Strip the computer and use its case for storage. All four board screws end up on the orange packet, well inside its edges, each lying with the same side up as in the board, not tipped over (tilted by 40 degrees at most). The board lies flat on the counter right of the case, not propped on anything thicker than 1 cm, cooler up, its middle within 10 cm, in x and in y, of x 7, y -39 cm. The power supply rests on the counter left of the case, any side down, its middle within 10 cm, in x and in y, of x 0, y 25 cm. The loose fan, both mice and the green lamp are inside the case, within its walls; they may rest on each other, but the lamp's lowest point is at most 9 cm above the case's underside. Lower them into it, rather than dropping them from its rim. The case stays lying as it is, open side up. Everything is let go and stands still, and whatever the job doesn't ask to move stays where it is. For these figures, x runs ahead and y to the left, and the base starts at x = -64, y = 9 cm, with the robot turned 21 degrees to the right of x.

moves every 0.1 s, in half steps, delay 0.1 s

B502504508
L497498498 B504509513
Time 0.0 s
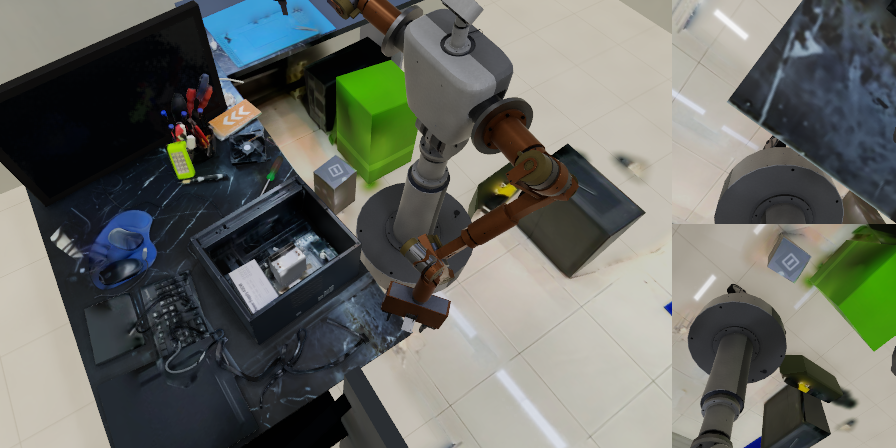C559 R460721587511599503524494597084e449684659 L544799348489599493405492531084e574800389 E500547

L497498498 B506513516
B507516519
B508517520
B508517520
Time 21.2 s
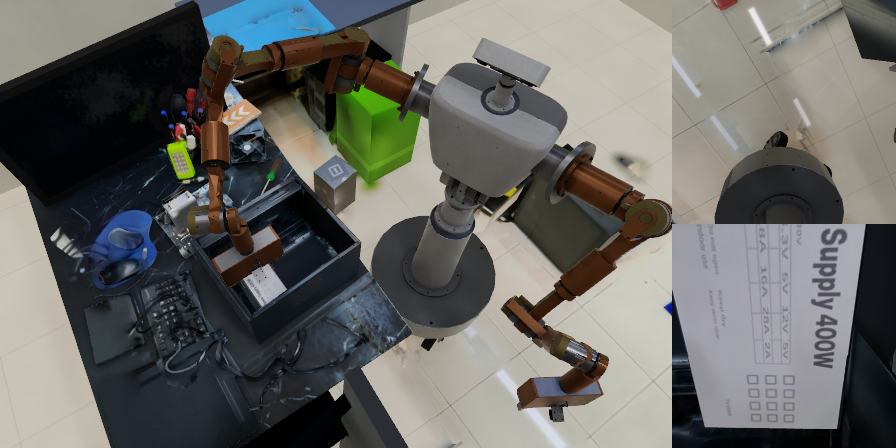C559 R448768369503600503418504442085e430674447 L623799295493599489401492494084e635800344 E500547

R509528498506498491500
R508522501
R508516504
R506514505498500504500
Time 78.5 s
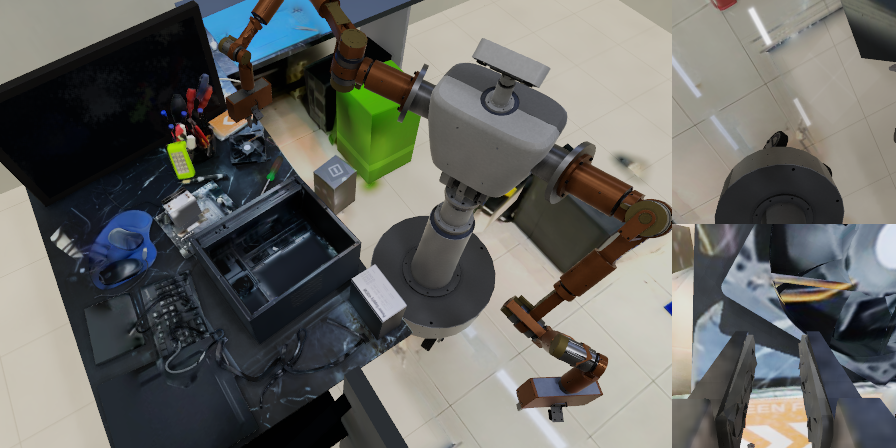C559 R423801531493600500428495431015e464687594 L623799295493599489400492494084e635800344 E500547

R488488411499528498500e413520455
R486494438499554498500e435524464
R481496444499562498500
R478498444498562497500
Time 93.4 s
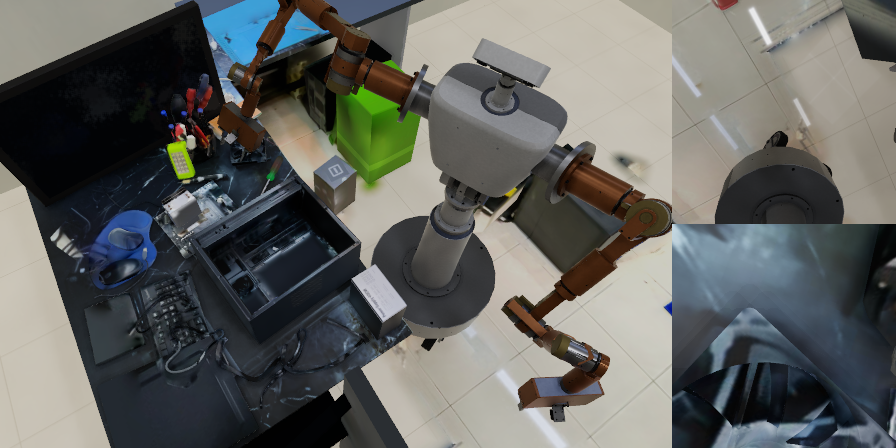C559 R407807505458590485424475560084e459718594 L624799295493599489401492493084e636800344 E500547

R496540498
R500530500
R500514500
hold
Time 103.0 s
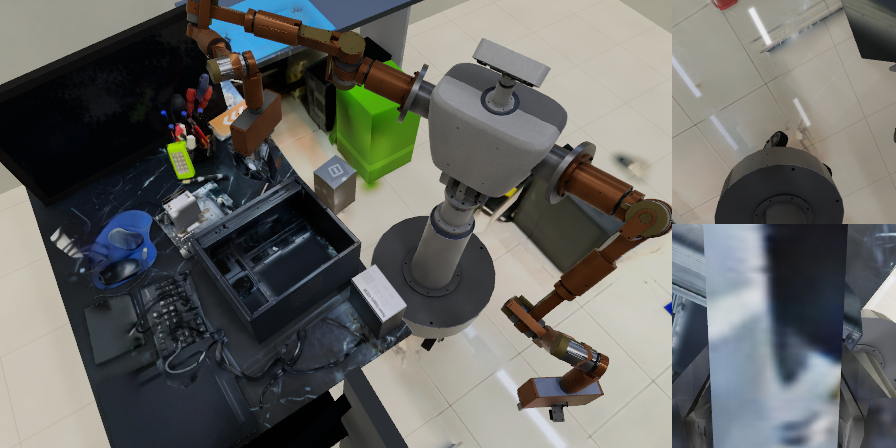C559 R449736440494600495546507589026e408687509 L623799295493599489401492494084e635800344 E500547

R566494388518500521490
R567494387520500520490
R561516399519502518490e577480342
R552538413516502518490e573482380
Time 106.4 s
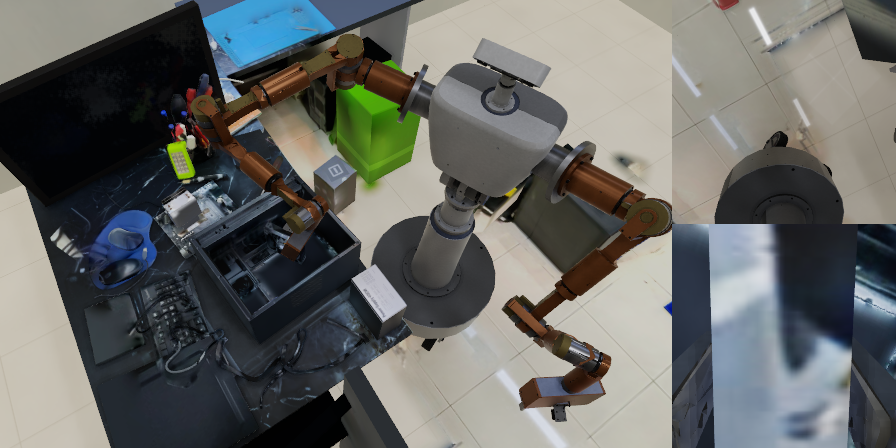C559 R468793406473595514547500588043e422716447 L625799295493599489401492493084e636800344 E500547

hold
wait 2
R504484499
R509470496
R513452490
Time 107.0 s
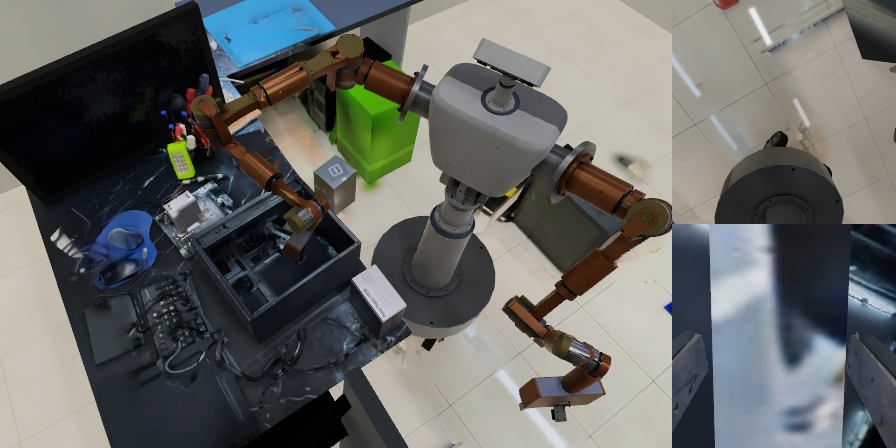C559 R469792406473595514547500588050e422715446 L625799295493599489401492493084e636800344 E500547

R514436492
R508418494
R503406498
R477410510502486496529
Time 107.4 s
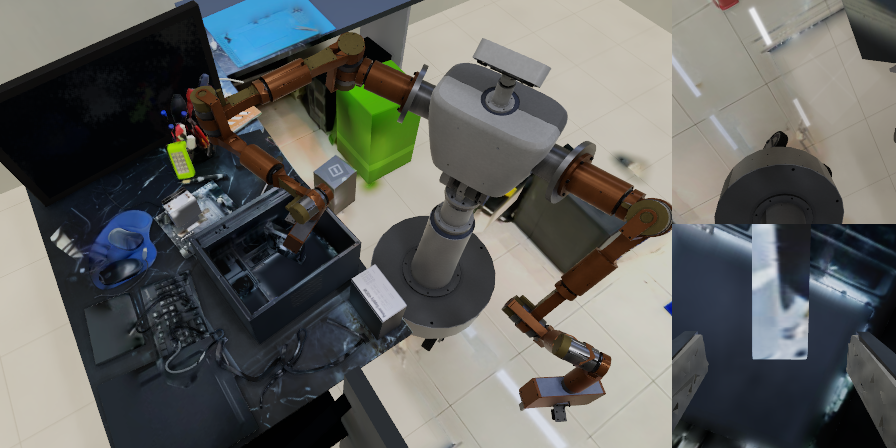C559 R471776405474595514547500588050e422707446 L625799295493599489401492493084e636800344 E500547

R451418521506470491529
R421446538508450481510
R401472548511434474500
R389486555512432476500
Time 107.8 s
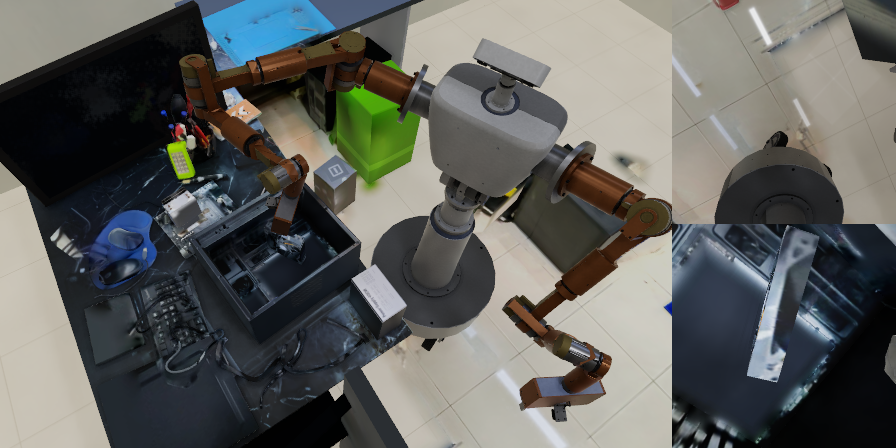C559 R459761410480597512515491598079e415697460 L625799295493599489401492493084e636800344 E500547

R387488556512432476500e459472640
R390492560512432476500e472472630
R391494561511432474500
R393500564514432475500
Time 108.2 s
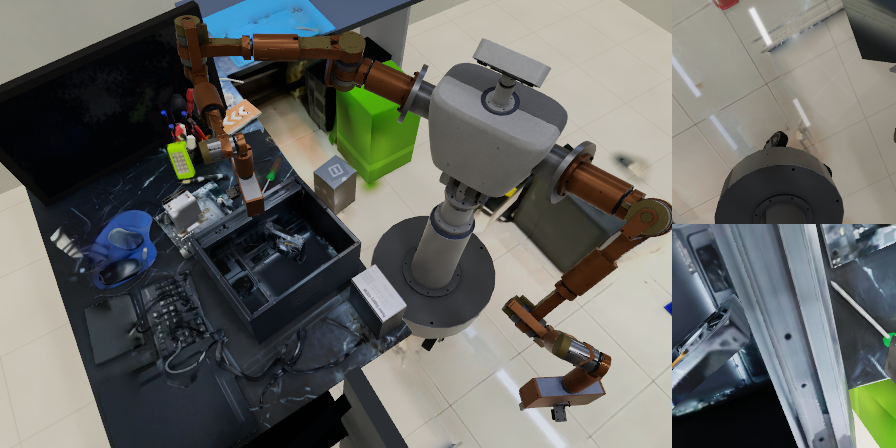C559 R436759423492599513457484589079e407693488 L625799295493599489401492493084e636800344 E500547

R395508566518434477500
R397514569526436481500
R398520574532436483500
R402526576535436484500
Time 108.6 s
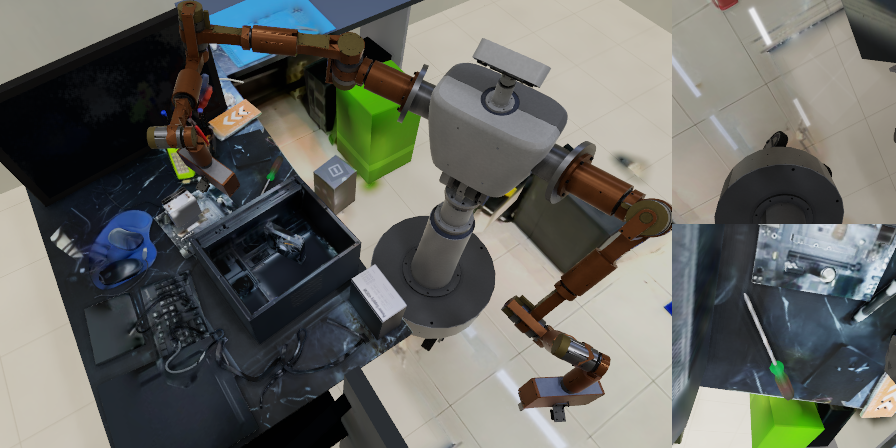C559 R413761438498596527416484551079e405693501 L624799295493599489401492493084e636800344 E500547

R405530576535436484500
R406534575532434483500
R408536574532434483500e502496509
R421538572534436485500e502494506
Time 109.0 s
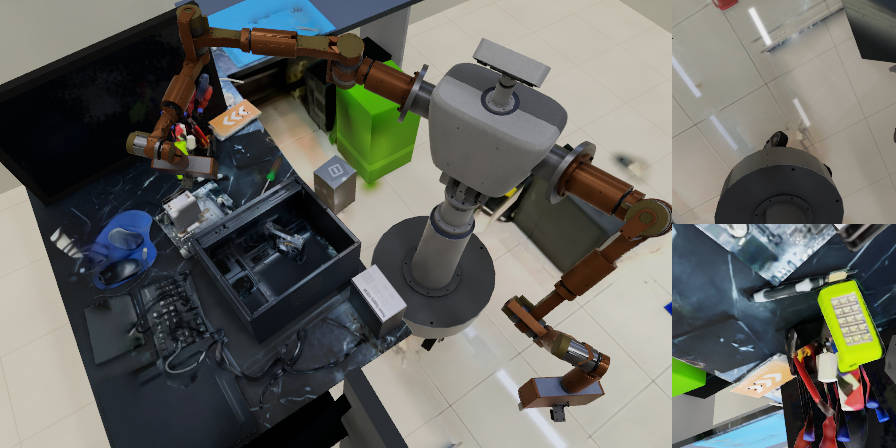C559 R392768455490587549401490497079e405696502 L624799295493599489401492493084e636800344 E500547

R431538564532438486500
R443548560517466492500
R451558562503494500500
R464562559
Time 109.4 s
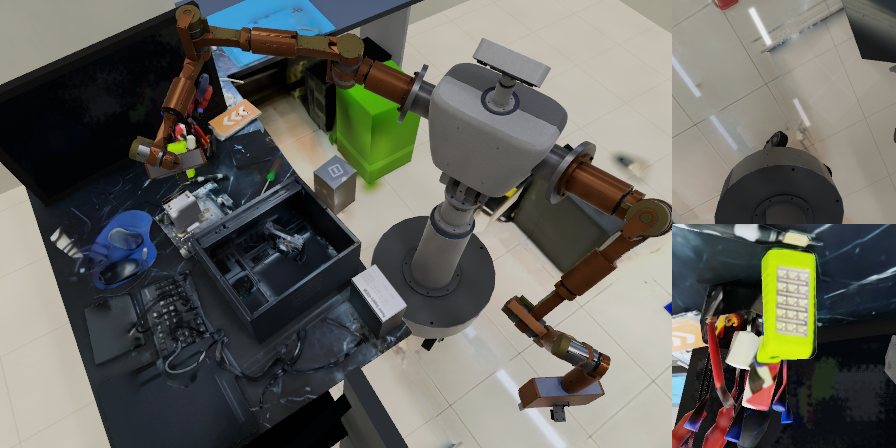C559 R377777468478579557407500463079e405696506 L624799295493599489401492493084e636800344 E500547

R478566554
R487550540
R490534527
R495518514
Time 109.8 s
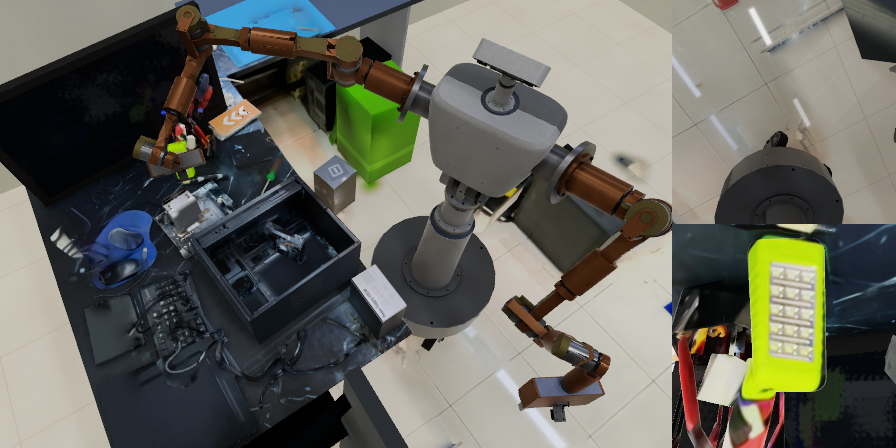C559 R373789478478579557407500463079e405697511 L624799295493599489401492493084e636800344 E500547

R501504504
R501502502
hold
R494512509
R489524518
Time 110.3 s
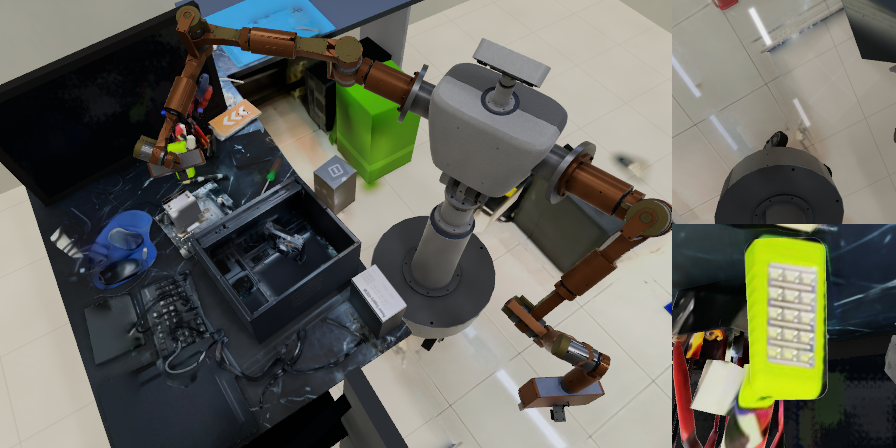C559 R372791479478579557407500463079e405698512 L624799295493599489401492493084e636800344 E500547

R481544532
R477558542502502499500
R480554543
R484546535
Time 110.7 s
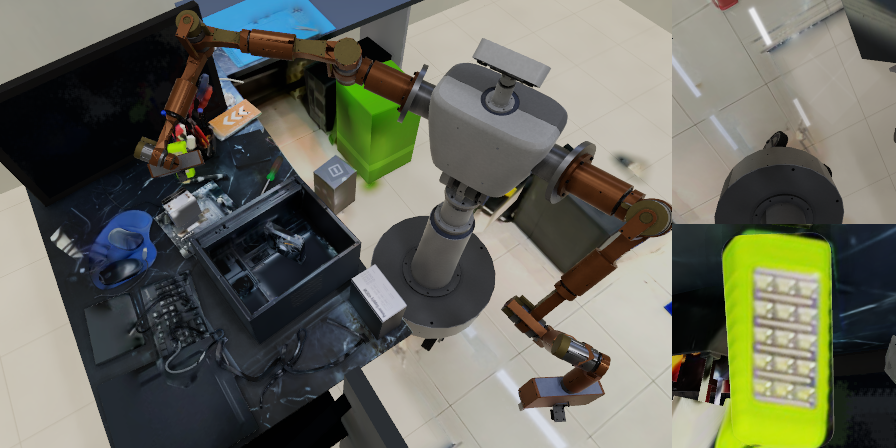C559 R368800486478579558407500464079e405699513 L624799295493599489401492493084e636800344 E500547

R487540530
R490536527
R492532523
R492528523
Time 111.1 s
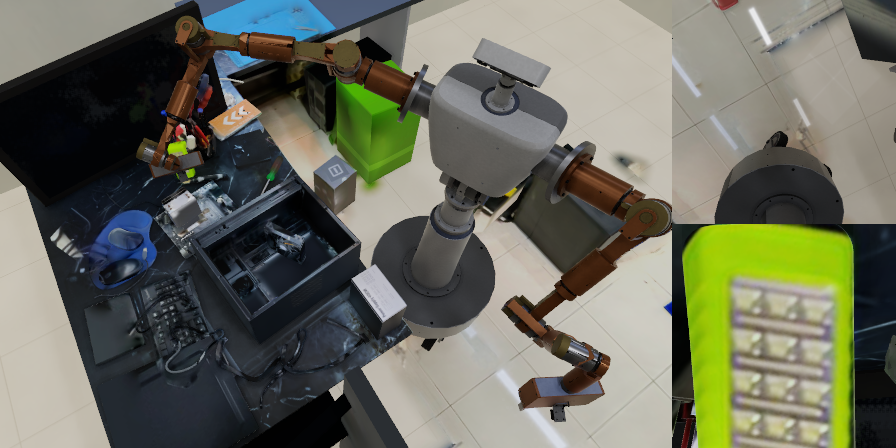C559 R365808492478579558407501464079e405702514 L624799295493599489401492493084e636800344 E500547

R495516514500500500493
R501504504500500500493
R502502499500500500487
R498502501500500500487
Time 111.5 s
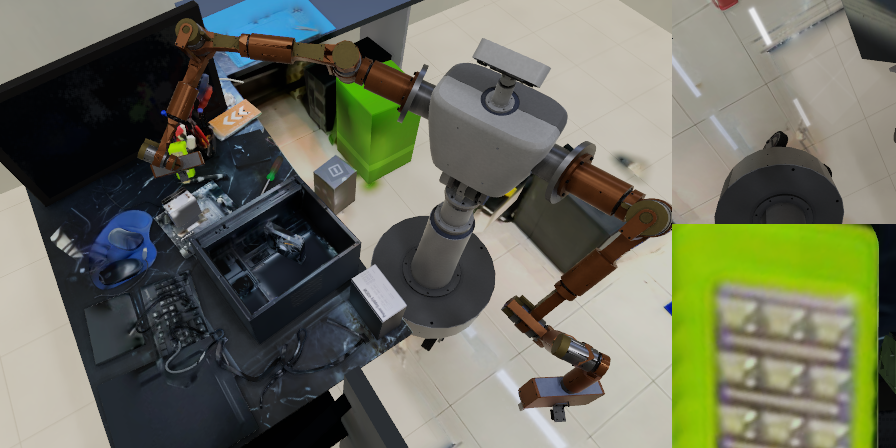C559 R364811494478579558407501464070e405703514 L624799295493599489401492493084e636800344 E500547

R500500503502500499487
R500500500502500499493
R500502500500500500493
R501502502500500500493
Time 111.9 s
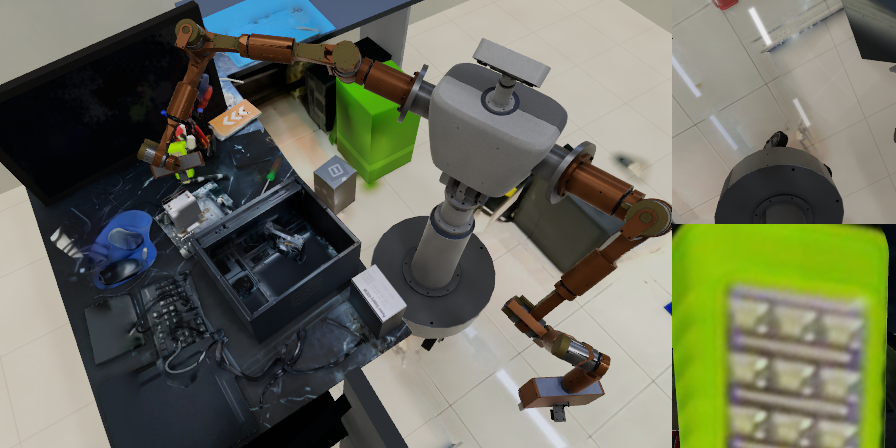C559 R364811494478578558407501464065e405703514 L624799295493599489401492493084e636800344 E500547

hold
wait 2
R502484499
R502468496
R508450481
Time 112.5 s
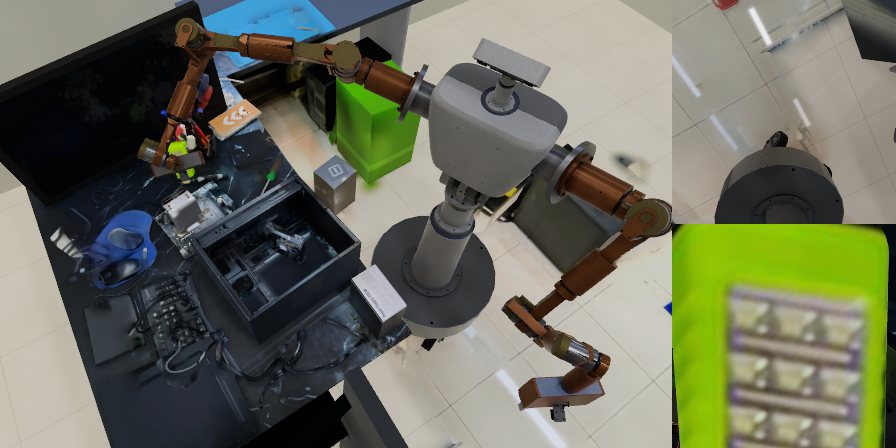C559 R365809494479578558407501464065e405702514 L624799295493599489401492493084e636800344 E500547

R515436466
R520422460498494501490
R524410462498490501490
R527398462500486500490
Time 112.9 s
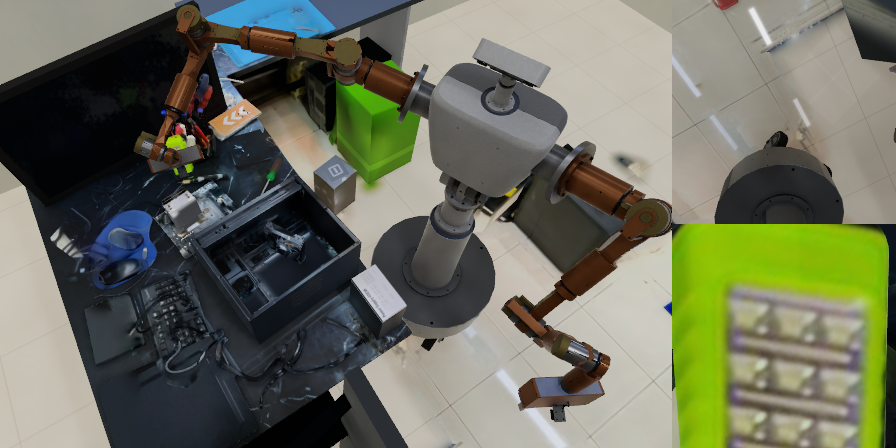C559 R369794487477578558408501461065e406697516 L624799295493599489401492493084e636800344 E500547

R529390466500482500490
R531386464498480501490
R534386465498478501490
R541396452498478501490
